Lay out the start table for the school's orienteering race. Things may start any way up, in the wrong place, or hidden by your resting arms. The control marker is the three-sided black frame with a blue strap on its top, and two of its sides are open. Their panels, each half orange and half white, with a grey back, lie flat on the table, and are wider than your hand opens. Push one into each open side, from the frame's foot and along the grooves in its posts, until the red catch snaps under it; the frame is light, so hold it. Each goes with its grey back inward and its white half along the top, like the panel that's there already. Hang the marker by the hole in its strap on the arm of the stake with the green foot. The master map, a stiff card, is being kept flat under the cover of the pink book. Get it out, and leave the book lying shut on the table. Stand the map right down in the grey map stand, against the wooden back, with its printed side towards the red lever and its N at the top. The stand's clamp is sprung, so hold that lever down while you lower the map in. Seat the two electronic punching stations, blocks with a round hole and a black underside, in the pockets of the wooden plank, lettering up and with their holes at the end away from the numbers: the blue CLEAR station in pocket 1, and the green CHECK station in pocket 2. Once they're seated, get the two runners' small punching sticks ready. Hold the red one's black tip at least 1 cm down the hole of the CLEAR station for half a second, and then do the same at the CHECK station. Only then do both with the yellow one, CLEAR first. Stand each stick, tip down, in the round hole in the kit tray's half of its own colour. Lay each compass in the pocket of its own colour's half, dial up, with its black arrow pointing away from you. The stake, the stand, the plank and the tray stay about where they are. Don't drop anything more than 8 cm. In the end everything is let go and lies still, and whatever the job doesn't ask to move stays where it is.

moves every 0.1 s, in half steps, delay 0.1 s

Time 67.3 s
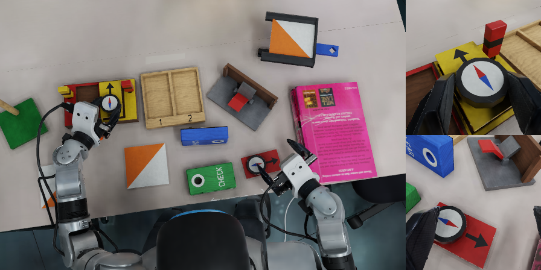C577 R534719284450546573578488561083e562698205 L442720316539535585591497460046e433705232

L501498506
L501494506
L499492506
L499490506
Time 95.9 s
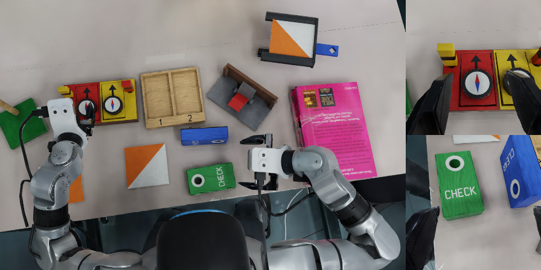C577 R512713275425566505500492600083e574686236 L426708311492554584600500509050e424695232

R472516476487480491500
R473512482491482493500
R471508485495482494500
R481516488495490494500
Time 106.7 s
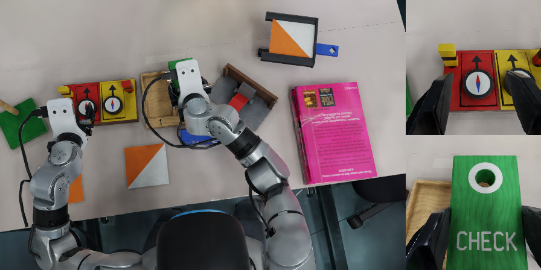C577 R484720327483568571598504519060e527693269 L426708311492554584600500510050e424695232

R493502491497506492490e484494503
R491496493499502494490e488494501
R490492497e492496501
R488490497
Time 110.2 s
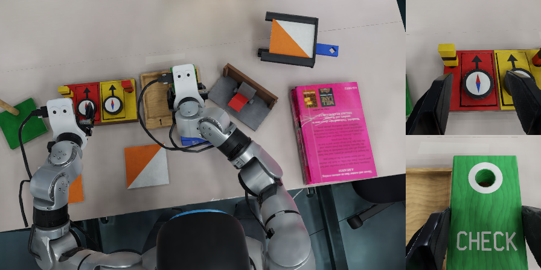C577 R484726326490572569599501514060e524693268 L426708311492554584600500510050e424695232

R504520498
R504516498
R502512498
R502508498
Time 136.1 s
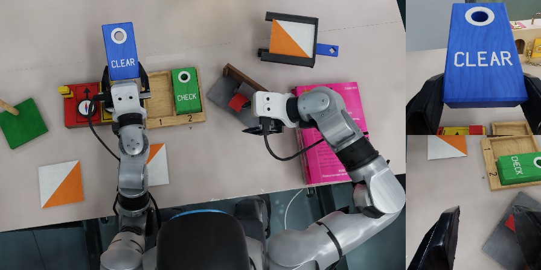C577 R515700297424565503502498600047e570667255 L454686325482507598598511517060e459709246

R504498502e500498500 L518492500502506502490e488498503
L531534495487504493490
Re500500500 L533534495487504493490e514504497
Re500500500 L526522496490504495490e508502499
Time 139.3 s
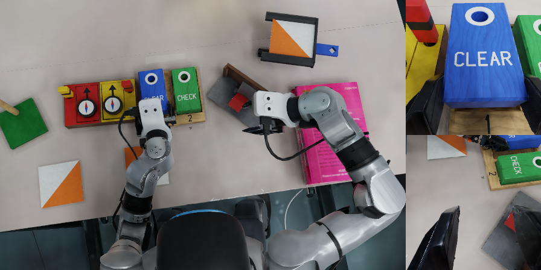C577 R516700298424565503503498600047e570667255 L467724316488553584599499515060e457712239

L516492501504504502490
L516492501504504500490
L516494501504506502490
L516492501504506500490
L516492501504504500490
L514492501
L514492501
L514492501504504502490
L514492501504504502490
L514492501504506500490
L516492501504506500490
L516492501504504500490
L514492501
L514492501
L514492501504504502490
L514492501504504500490
L516492501504504500490
L516492501504504500490
L514492501504504502490
L514492501504504502490
L514492501504504502490
L514492501504504500490
L518498502506506501490
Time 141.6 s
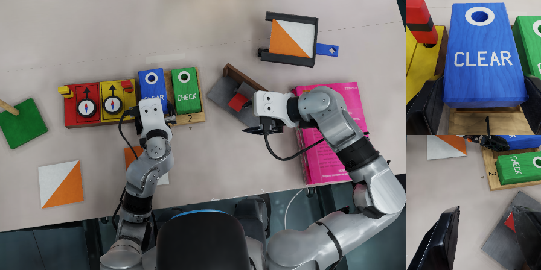C577 R516700298424565503503498600047e570667255 L467724316488552585599500514060e457713239

L520504502508506501490
L518506502508506501490
L516506501506506503490
L512500501506504503490
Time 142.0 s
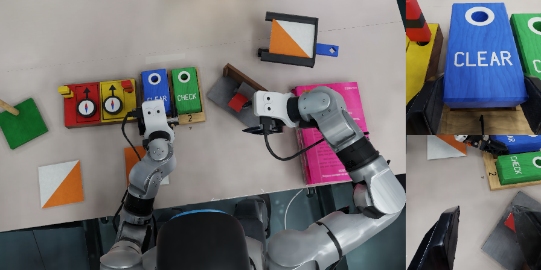C577 R516700298424565503503498600047e570667255 L468725317489550586599499513060e457713238

L512500501
L510500499
L510498499
L510498499
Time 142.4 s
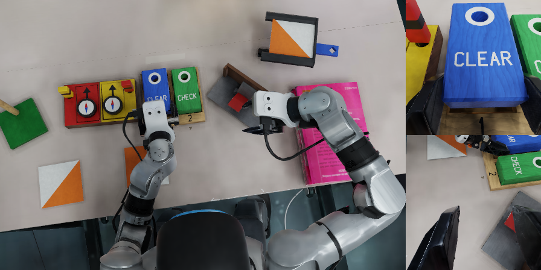C577 R516700298424565503503498600047e570667255 L469725317489549587599500513060e457713238

L510498499
L510498499
L510498499
L510498499
L508498499
L506500499
L506500499
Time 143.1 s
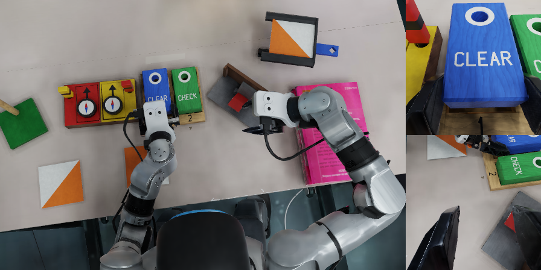C577 R516700298424565503503498600047e570667255 L469725317489548587599500513060e457713238

L506500499
L506500501
L506500501
L504500500
L504500500
L504500500
L504500500
L504500500
L504500500
L504500498
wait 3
L500502498498500498490
L496504498
L496506498496498498490
L496510498
L496514498
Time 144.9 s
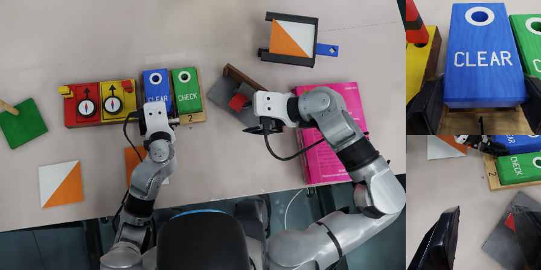C577 R516700298424565503503498600047e570667255 L469725317489548587599500512060e457713237

L496518498
L496522498
L498524498
L498524496
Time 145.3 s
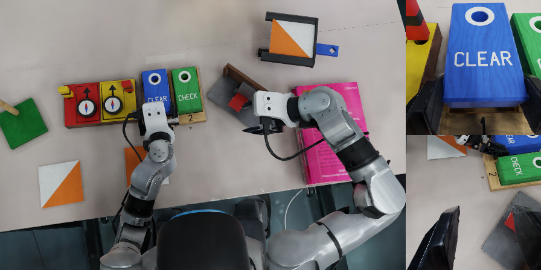C577 R516700298424565503503498600047e570667255 L468727317489548587599498514060e457713237

L500522496
L501520494494500501490
L498516496
L500500500500500500490
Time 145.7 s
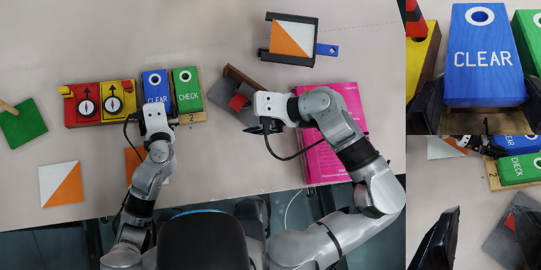C577 R516700298424565503503498600047e570667255 L469728317489547587599498514060e457713237

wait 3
L500494500
L500486500
L500488500
L498488502
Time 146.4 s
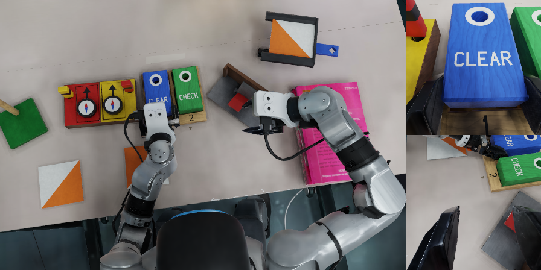C577 R516700298424565503503498600047e570667255 L469727316489549587599500512060e457713237

L498490504
L498490504
L498490504
L498490504
L496492504
L495492506
L497492506
L498492504
L496492504
L495490506
L495492506
L496492504
L498492504
L495492506
L496492504
L496492504
L496492504
L497492506
L498492504
L496492504
L498492504
L498492504
L496492504
L496498504500498500490
L494504505498500500490
L494506505
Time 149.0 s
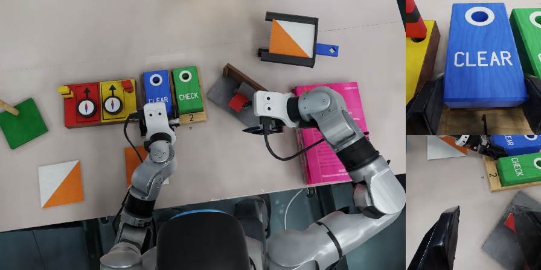C577 R516700298424565503503498600047e570667255 L469727317490549587599499512060e457713237

L496510504
L496512502
L496512502
L496514502
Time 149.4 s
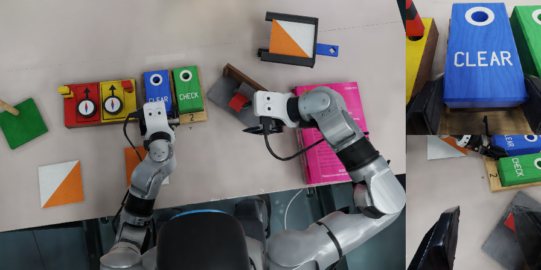C577 R516700298424565503503498600047e570667255 L469728317491549587599498512060e457713237

L496512500
L494510499
L494510497
L494510497
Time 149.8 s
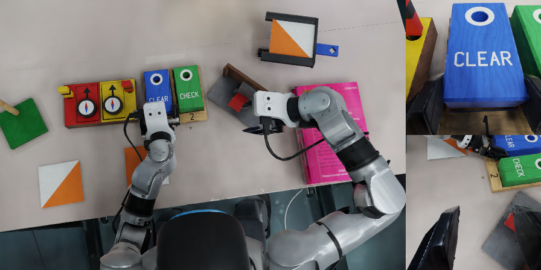C577 R516700298424565503503498600047e570667255 L469729317491548587599497512060e457713237

L494510497
L494510497
L494510497
L494510497
L496508498
L500504498498500502490
L500506498
L498508498496498502490
L498510498
L496512496496498504490
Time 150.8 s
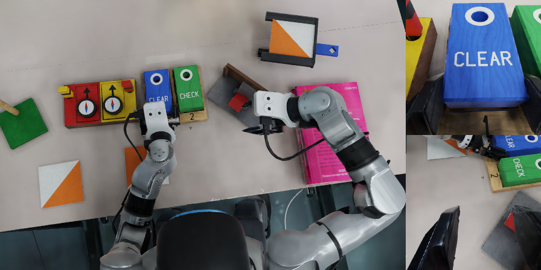C577 R516700298424565503503498600047e570667255 L469729318491548587599497512060e457713237

L498512496
L498512496496498504490
L498512496496498504490
L498512496494500503490
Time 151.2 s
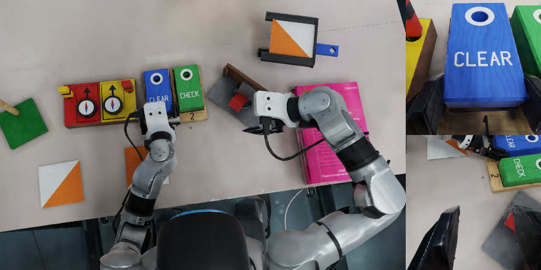C577 R516700298424565503503498600047e570667255 L469729318490548587599498512060e457713237

L498512496494500503490
L499512494494500501490
L496510496
L498510496
L500498498498500502490
L500486500500500500490
L500482500
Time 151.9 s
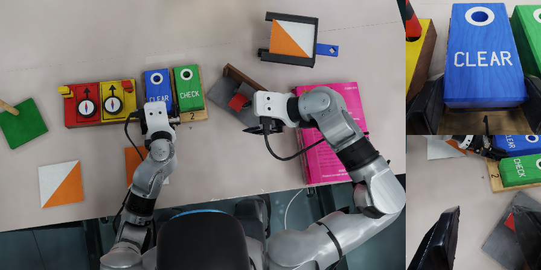C577 R516700298424565503503498600047e570667255 L470728318490548587599498512060e457713237

L500480500
L500482502
L500484504
L499484506
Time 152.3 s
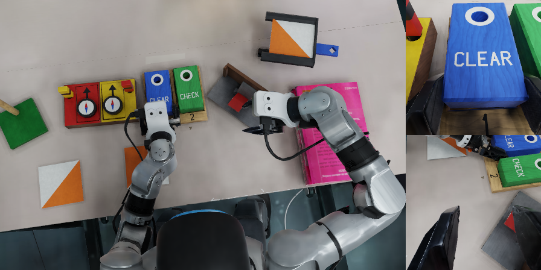C577 R516700298424565503503498600047e570667255 L469728317490550586599500511060e457713238

L499484506
L499484506
L499484506
L499484506
L500488504
L500494502
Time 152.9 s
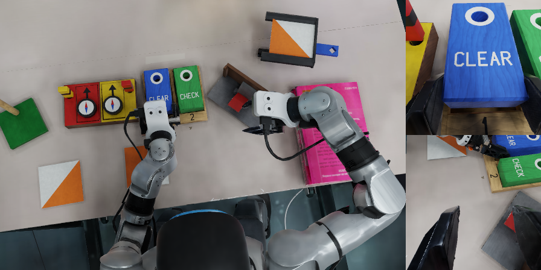C577 R516700298424565503503498600047e570667255 L469727317490549587599499512060e457713238

L500496502
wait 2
L500500498498498500490
L502502496
L503504494496498502490
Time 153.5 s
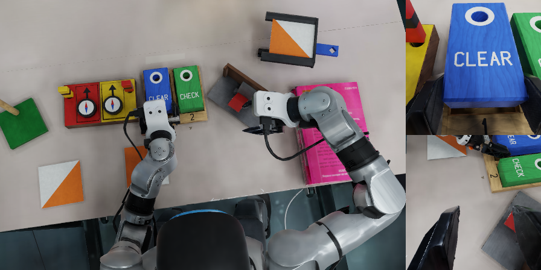C577 R516700298424565503503498600047e570667255 L469726317490549587599498513060e457713238

L503506494
L503512494
L502514496498498502490
L502518498
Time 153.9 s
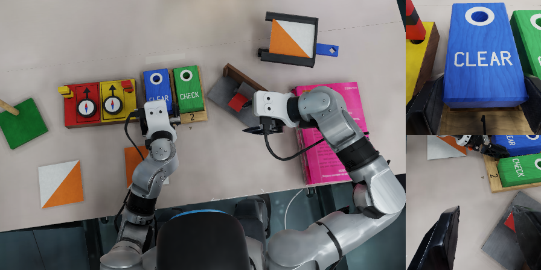C577 R516700298424565503503498600047e570667255 L469727317488549586599499515060e458713238

L500520498
L502520496
L502520496
L503518494
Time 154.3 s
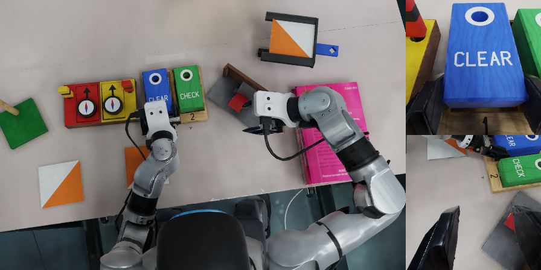C577 R516700298424565503503498600047e570667255 L469728318487548586599499516060e458713238

L503518494
L500500500500500500490
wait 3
L502494498
L502486498
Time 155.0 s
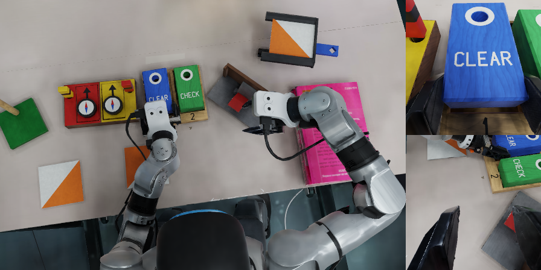C577 R516700298424565503503498600047e570667255 L469728318487548587599499516060e458713238

L502488500
L500492500
hold
hold
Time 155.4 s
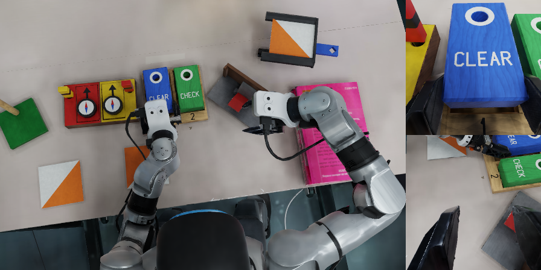C577 R516700298424565503503498600047e570667255 L470726318487548587599499515060e458713238

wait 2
L500504498498500502490
L503506494496502502490
L503512494
L504514496
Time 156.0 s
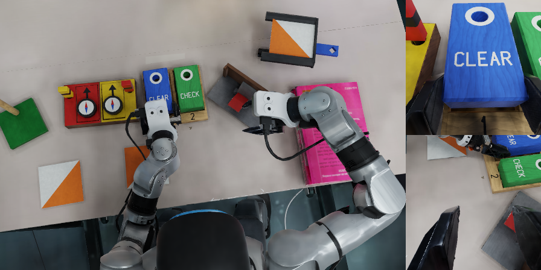C577 R516700298424565503503498600047e570667255 L470726317487549586599499515060e458713238

L502518498
L500520500
L500518500
L502518498
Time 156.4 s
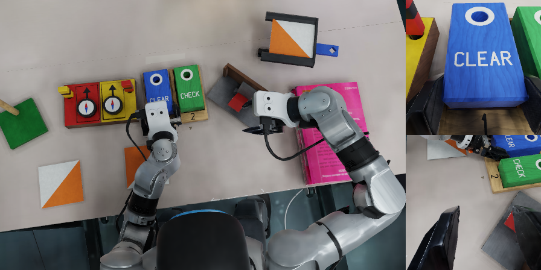C577 R516700298424565503503498600047e570667255 L470728317487549586599498515060e458713237

L500516496
L500514496
L500514496
L500514496
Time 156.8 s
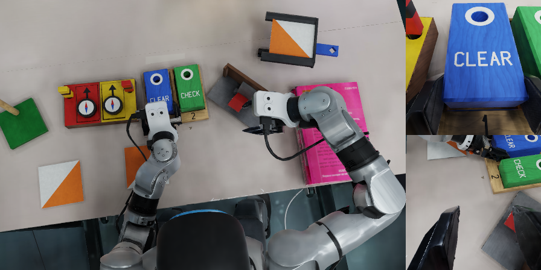C577 R516700298424565503503498600047e570667255 L470728318488548587599497516060e458713237

L500500500500500500490
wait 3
L500504500
L500506500
L502508498498502504490
L502510498
L500512498
L502514498496502504490
L502514498496502504490
L502514496496502504490
